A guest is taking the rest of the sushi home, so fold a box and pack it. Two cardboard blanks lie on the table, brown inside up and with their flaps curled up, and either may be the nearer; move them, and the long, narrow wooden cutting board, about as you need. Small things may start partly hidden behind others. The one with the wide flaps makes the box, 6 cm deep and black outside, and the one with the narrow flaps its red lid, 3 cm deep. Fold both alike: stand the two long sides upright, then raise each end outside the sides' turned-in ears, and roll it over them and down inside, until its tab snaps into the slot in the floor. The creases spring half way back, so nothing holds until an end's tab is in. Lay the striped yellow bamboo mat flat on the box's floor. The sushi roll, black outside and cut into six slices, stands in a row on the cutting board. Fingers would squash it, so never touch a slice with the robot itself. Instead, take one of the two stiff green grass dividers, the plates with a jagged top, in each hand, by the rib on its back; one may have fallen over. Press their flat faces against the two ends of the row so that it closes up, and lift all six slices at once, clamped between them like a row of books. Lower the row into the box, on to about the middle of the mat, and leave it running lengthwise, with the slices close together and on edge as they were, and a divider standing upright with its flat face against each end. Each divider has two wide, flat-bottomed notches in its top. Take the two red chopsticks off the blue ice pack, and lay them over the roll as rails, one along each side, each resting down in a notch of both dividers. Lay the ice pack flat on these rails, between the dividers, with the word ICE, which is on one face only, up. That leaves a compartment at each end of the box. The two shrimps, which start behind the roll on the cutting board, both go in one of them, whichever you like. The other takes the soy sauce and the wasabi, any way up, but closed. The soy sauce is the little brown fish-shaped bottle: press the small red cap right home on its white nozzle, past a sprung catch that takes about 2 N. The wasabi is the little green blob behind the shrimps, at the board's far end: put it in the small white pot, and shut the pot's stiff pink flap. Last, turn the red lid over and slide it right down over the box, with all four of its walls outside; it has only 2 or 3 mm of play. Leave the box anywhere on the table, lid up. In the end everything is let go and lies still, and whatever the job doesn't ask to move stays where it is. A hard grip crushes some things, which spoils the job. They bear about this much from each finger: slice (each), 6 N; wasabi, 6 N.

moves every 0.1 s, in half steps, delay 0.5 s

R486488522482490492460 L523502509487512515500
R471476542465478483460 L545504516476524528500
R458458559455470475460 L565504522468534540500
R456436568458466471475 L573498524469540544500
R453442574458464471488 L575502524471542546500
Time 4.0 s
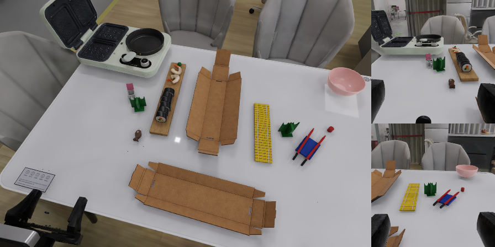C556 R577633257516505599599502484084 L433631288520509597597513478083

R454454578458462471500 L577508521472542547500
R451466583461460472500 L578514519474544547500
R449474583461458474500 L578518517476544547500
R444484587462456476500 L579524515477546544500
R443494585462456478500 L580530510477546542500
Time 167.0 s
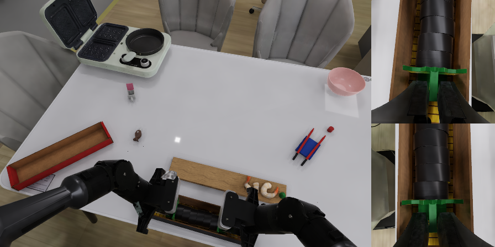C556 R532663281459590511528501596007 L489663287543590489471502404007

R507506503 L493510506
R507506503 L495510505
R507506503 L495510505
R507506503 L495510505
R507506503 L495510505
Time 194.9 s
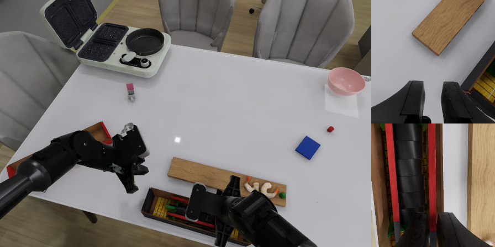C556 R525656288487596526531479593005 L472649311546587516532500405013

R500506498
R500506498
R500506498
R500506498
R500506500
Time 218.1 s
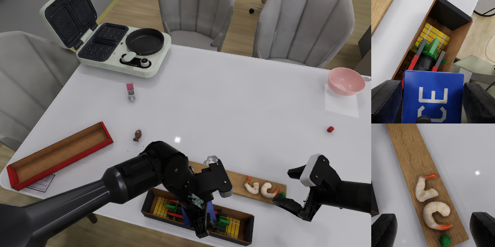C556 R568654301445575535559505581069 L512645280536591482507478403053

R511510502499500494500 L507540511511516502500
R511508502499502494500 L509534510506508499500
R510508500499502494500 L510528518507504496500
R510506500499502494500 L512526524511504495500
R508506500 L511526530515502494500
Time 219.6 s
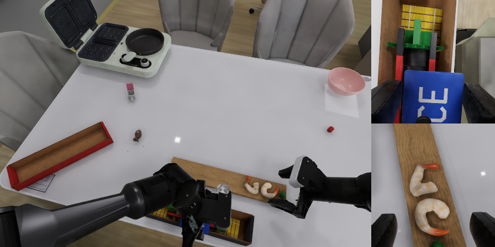C556 R568662304445578529549502587069 L511659278525595484471492404053

L502498508
L501498506
hold
hold
R491518504496500493500 L500500502500500500517
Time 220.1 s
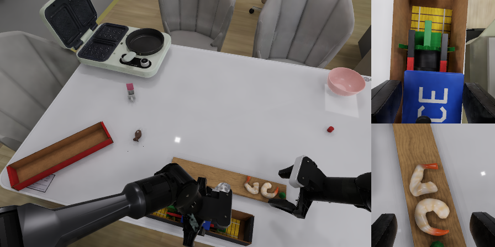C556 R568662304445578529549502587069 L512659280527596489470497405053

R481538508492500483500 L500500502500500500517
R482542510493500485500 L500500500500500500511
R485542507493500489500
R491540506494502493500 L498478511505500487500
R493538506495502495500 L498454525512500473500
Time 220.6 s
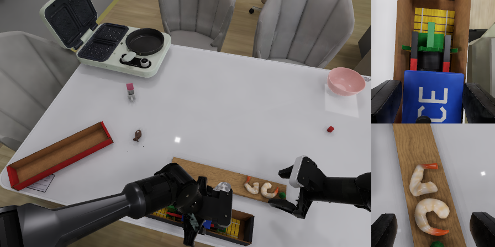C556 R568663304445578529549502587069 L512659281527596490470499404055

R497530503 L485454551513500475500
R498520500 L476464567510498481500
R500512498 L466478575506498488500
R502510498 L477486550502500491500
R502508498 L469486544498494492500
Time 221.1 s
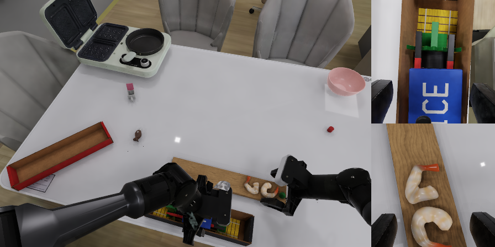C556 R565668306451583527549501587069 L512658283530595492470502405069

R502508498 L458486542496486493500
R502508498 L450484548494482493500
R502506498 L435486539492472492500
L426490527490464492500
L447492512490472492500
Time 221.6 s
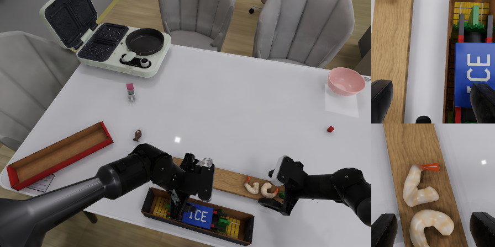C556 R564670306452584526549502587069 L507654296540592499471511405069

L445492512490468492500
L438492518490460490500
L431492520490456490500
L437494521491458490500
L448494516492464492500
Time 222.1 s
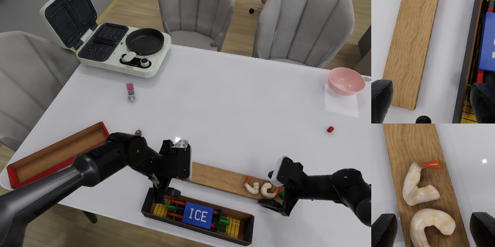C556 R564671306452584525550502587069 L495652304543590503487510401069

L471496509492476494500
L477498507492478494500
L479500507492480494500
L477500505492480494500
L481500504494482493500
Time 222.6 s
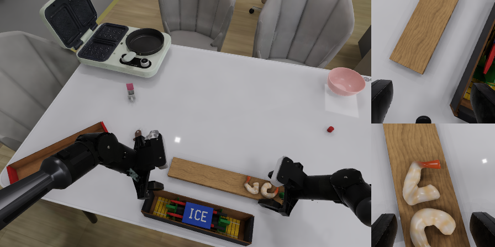C556 R564671306452584525550502587069 L482650308544589510510506401069

L484500504494484493500
L487502505494486493500
L487502505495486495500
L487502505495486495500
L492502502495488495500
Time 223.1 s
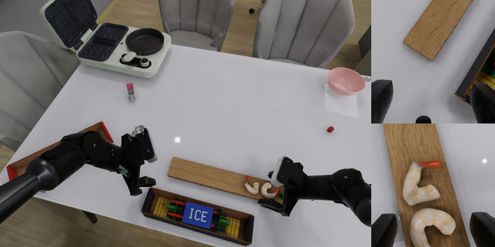C556 R564671306452584525550502587069 L476649310544589514522504403069

L498502500495492495500
L502502500495494495500
L504502499495494495500
L504502499495494497500
L504502499495494497500
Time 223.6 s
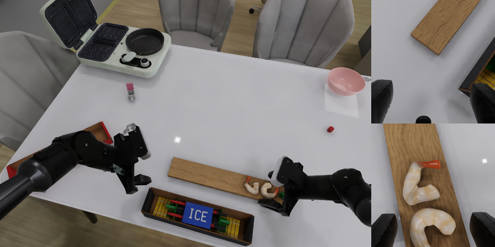C556 R564671306452584525550502587069 L472649311545588516529503404069

L504502499497496497500
L504502499
hold
hold
hold
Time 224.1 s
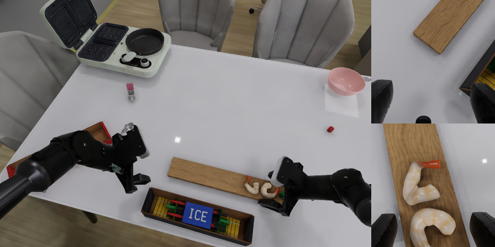C556 R564671306452584525550502587069 L472649311545588516531502405069

R500500500500500500495
R500500500500500500495
R500500500500500500495
R500500500500500500495
R500500500500500500495
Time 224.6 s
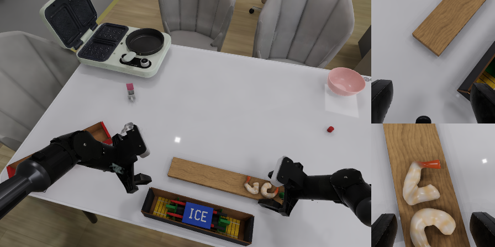C556 R564671306452584525550502587069 L472649311546587516532500405069

R500500500500500500495
R500500500500500500495
R500500500500500500495
R500500500500500500495
R500500500500500500495
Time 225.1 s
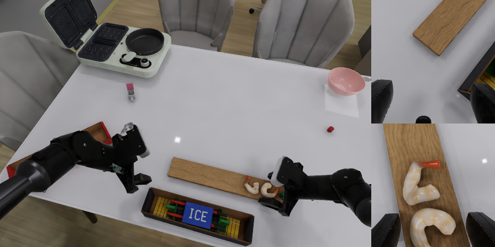C556 R564671306452584525550502587061 L472649311546587516533501405069

R500500500500500500495
R500500500500500500495
R500500500500500500495
R500500500500500500495
R500500500500500500495
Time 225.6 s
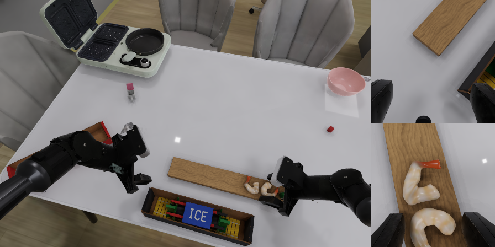C556 R564671306452584525550502587052 L472649311546587516533501405069

R500500500500500500495
R500500500500500500495
R500500500500500500509
hold
hold
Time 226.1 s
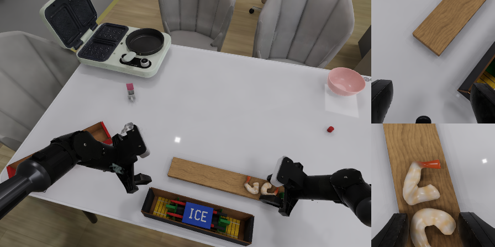C556 R564671306452584525550502587045 L472649311546587516532501405069

hold
hold
R498458498496500493500
R495416495495500487500
R468400477491502477500
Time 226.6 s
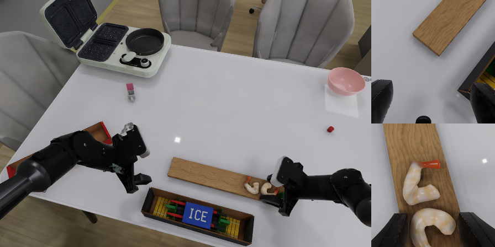C556 R564671306452584525550502587045 L472649311546587516532501405069

R444402460490502474500
R421428440487502470500
R415446433487500468500
R421466426487490462500
R430482420486482456500
R445496422487472452500
R455504428489466451500
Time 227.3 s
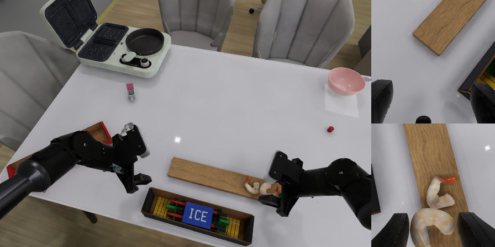C556 R558658300463591519549502587045 L472649311546587516532501405069

R477516462494476456500
R496526493497488462500
R507534515501498467500
R511536520502498471500
R509528521503498479500
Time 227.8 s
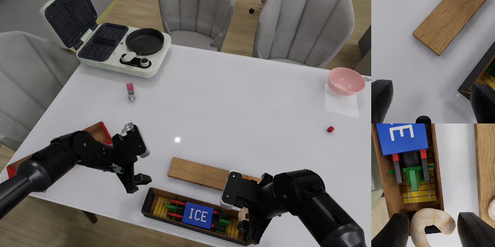C556 R541652282487599502537503593045 L472649311546587516532501405069

R506518519504496483500
R508508519506496488500
R508502519506496492500
R508500517507496494500
R508500517507496494500
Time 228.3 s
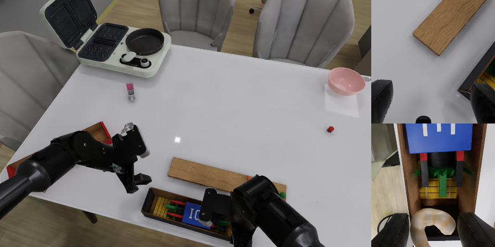C556 R538657277509599495531502595045 L472649311546587516532501405069

R508500517507496494500
R508502517505498495500
R505502513
R502502510
R501502506
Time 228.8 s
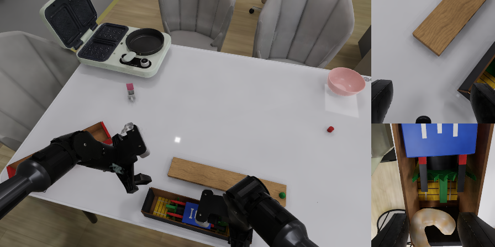C556 R538658278513599495531501595045 L472649311546587516532501405069

R501502504
hold
hold
R500502502500500500521
R500500502500500500521
